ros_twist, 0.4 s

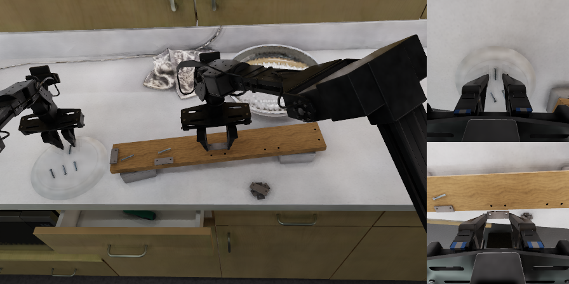R 459 -51 103, -2 0 -100, -4 -100 0, 45. L 583 351 36, 10 1 -100, 1 -100 0, 27. Camera -6 -18 715, 61 -3 -79, -13 -99 -6

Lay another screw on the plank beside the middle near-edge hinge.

right_twist: {linear: {x: -0.001, y: -0.002, z: -0.028}, angular: {x: 0.00, y: 0.00, z: 0.02}}
right_gripper: {position: 0.035}
left_twist: {linear: {x: -0.001, y: -0.001, z: -0.016}, angular: {x: 0.00, y: 0.00, z: 0.00}}
left_gripper: {position: 0.017}
